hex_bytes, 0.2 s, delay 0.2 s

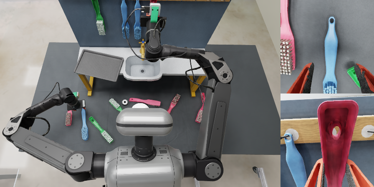R 62 551 652, 3 0 100, 100 3 -3, 26. L -382 1080 365, 1 100 1, 98 -1 21, 52. Camera 1172, 1 91 41, 100 -1 0

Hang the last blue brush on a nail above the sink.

80380780F800800800FFF800800800800800800749
